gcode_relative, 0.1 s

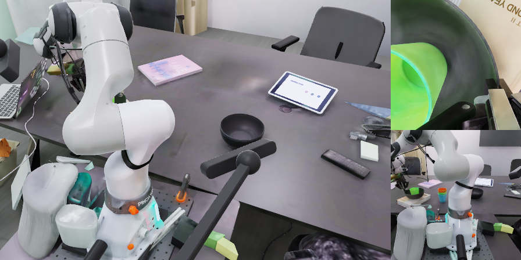R 491 457 101, -5 -27 -96, 11 95 -28, 5. Camera -571 -378 899, 75 26 -61, 33 -95 0

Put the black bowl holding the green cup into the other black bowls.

G91 G1 X-0.1 Y0.0 Z1.5 A0.0 B0.0 C0.0 S0.0
